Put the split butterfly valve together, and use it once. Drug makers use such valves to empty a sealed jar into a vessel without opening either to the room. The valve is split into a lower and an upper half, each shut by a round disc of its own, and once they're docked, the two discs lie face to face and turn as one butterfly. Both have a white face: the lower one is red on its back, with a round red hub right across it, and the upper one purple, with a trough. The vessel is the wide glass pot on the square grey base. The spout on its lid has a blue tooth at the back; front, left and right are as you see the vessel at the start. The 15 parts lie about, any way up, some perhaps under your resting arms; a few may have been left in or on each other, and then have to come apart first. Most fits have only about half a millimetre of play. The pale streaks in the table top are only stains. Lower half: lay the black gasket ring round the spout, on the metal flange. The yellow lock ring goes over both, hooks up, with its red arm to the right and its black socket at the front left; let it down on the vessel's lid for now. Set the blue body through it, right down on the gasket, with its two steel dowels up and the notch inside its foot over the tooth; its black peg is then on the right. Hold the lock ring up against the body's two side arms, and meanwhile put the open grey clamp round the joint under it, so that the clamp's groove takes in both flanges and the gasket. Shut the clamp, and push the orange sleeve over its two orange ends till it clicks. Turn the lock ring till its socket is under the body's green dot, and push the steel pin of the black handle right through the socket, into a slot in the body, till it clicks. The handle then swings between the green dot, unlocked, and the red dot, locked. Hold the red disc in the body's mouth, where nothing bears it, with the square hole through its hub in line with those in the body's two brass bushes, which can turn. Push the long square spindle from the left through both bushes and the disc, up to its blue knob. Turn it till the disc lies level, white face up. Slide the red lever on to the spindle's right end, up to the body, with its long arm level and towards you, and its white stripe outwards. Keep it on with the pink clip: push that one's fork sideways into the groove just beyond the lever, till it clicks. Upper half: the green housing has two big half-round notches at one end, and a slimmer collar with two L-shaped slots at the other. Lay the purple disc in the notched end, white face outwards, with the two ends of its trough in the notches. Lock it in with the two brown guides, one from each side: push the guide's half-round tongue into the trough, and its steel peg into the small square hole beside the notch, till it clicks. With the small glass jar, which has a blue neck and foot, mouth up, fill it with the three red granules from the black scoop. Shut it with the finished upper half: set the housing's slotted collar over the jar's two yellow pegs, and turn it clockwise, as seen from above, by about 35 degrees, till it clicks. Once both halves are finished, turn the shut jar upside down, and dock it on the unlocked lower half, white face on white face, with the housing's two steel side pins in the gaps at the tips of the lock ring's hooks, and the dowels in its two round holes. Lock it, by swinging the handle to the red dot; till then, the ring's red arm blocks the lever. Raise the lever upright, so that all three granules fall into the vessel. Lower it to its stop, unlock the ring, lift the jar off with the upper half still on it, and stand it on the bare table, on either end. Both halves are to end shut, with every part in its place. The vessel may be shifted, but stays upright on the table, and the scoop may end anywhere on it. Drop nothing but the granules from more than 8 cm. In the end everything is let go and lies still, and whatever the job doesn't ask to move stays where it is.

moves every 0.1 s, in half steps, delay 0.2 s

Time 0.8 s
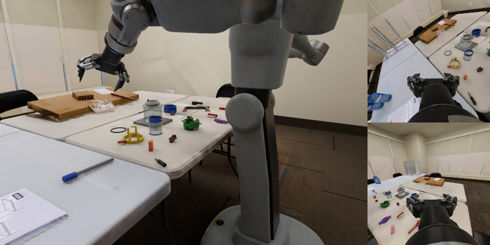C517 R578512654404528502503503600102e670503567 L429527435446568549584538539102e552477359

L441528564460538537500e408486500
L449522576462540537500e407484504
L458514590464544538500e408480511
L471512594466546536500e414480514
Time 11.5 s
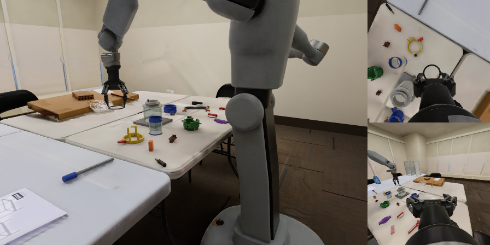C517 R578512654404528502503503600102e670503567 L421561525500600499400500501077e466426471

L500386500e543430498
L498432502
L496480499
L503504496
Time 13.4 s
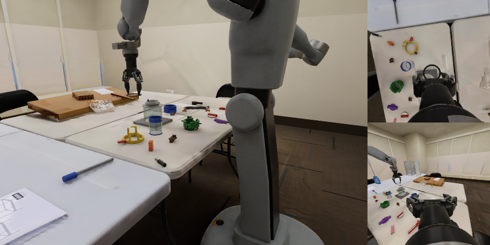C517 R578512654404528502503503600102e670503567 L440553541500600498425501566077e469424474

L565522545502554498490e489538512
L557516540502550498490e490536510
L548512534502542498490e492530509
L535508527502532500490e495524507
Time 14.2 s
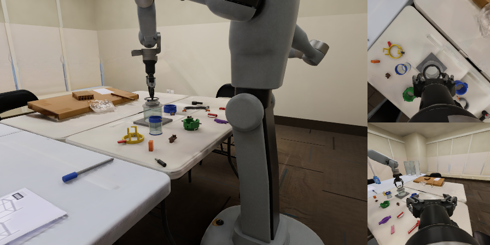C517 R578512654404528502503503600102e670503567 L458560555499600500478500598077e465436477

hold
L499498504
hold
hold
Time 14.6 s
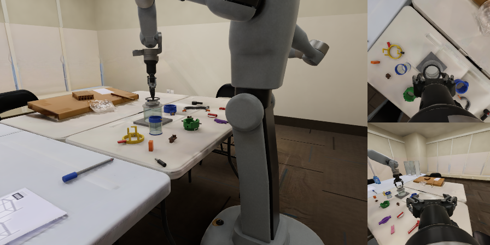C517 R578512654404528502503503600102e670503567 L459560555499600499480500598077e465436477

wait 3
L500500502
hold
L500502502
L500506502
L500508500
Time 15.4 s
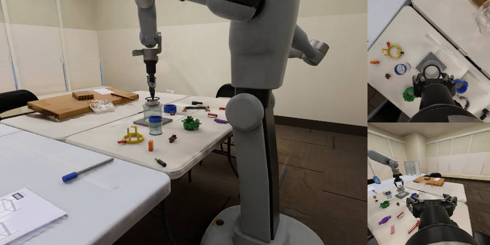C517 R578512654404528502503503600102e670503567 L459559555499600500480500598077e465436478

L500508500
L498510500
L498508500
L498508500
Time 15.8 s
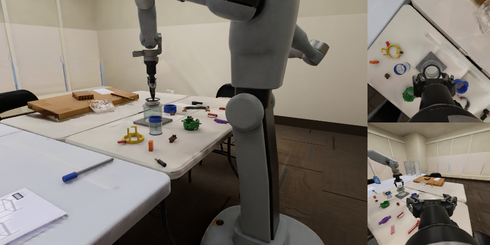C517 R578512654404528502503503600102e670503567 L459561556499600500480500598077e465437478

L498508498
L498510498e495508493
L498508498
L500508498
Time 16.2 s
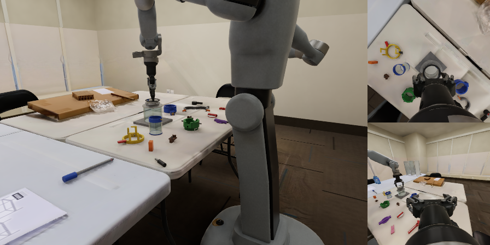C517 R578512654404528502503503600102e670503567 L459562556499600500480500598077e465438478

L500500500
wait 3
L500498500
L500494500
L498494498
L496494497
L498496498
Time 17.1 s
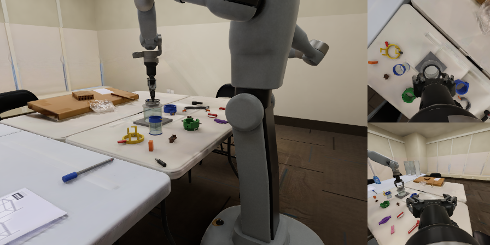C517 R578512654404528502503503600102e670503567 L459562556499600500480500598077e464439478

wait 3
L498500500
L498504500
L498506500
L498508500
L498508500
L498510500
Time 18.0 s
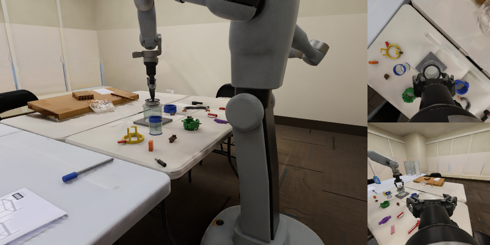C517 R578512654404528502503503600102e670503567 L459562555499600500480500598077e464439478

L498510500
L498510500
L498506500
L498504500
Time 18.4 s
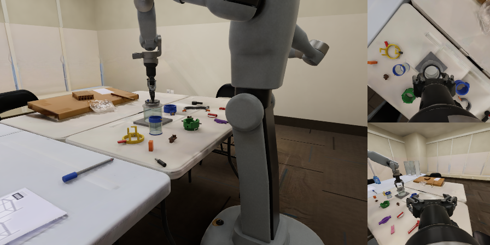C517 R578512654404528502503503600102e670503567 L459563555499600500480500598077e464439478

L498504500
L498504500
hold
hold
hold
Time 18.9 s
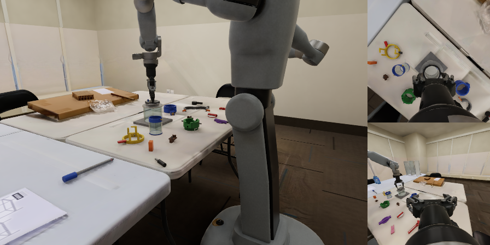C517 R578512654404528502503503600102e670503567 L459564555499600500480500598077e464440478

L500500500500500500522
L500500500500500500522
L500500500500500500519
L500500500500500500506
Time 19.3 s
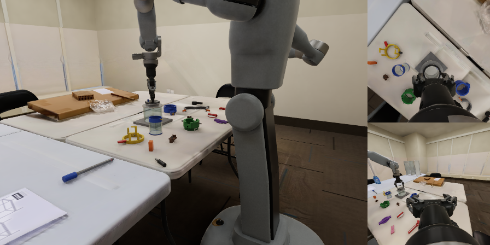C517 R578512654404528502503503600102e670503567 L459564555499600500480500598085e464440478

hold
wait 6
L500472500
L500444500
L497438495502490502460
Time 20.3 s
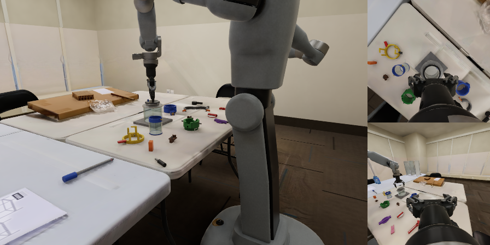C517 R578512654404528502503503600102e670503567 L459563555499600499480500598098e464439478

L497454485502478502460
L497482473500470502460
L497498473500468502462
L500502482500478500474
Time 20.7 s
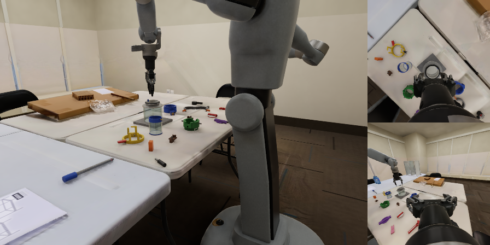C517 R578512654404528502503503600102e670503567 L457554553498600500469500595063e464434474

L498502481500478502485
L494504478500470502500
L500502482500478500500e488514477
L497502483500476502500e489514475
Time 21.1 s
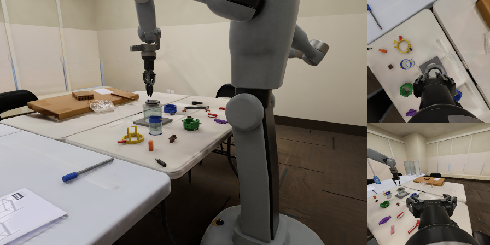C517 R578512654404528502503503600102e670503567 L456555549496600499451499587031e463434470

L500506478500468502500
L501506482502478500500
L502506480502478500500
L500506478500468502500e500492488
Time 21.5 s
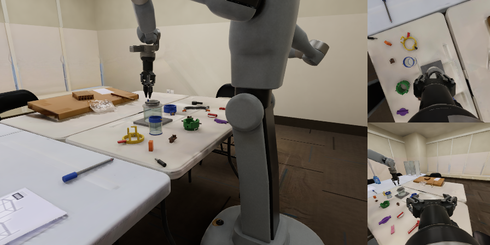C517 R578512654404528502503503600102e670503567 L455556545495600498435498576031e461436466

L500504482500476502500e504482499
L494502480499478504500
L493504474500470502500
L498504479500478500500
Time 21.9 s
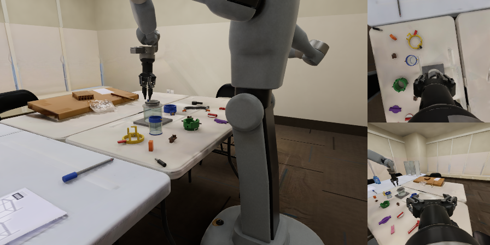C517 R578512654404528502503503600102e670503567 L454557541494600497422497562031e461434464

L492502478499478504500e525448519
L494504476501470504500e531440527
L489502475499478506500
L490504476499478504500
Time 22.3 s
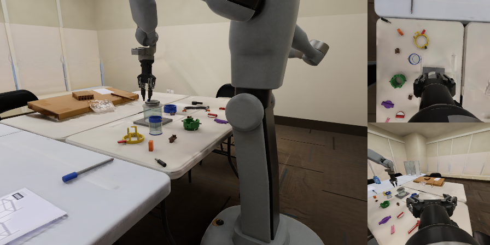C517 R578512654404528502503503600102e670503567 L454558537494600497411496545031e463429465

L494506476502474502500e518470512
L492504476499478504500e520470514
L494502478499480504500
L496502481500478502500
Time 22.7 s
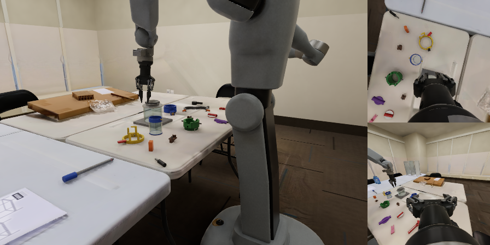C517 R578512654404528502503503600102e670503567 L452560533492600496404494528031e467422467

L498502481500478502500e514480511
L495502485500484502500e521474518
L495502485502486502500
L495502485502486502500
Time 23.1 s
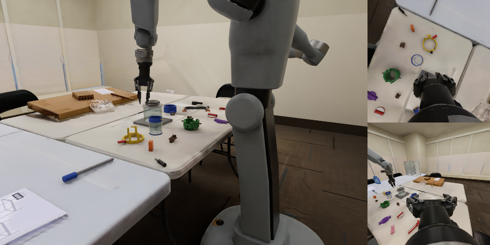C517 R578512654404528502503503600102e670503567 L452561530491600495401492513031e469420468

L501500486500486502500e520478520
L500500488500488502500e527474530
L494498491500490502500
L494502487500488502500
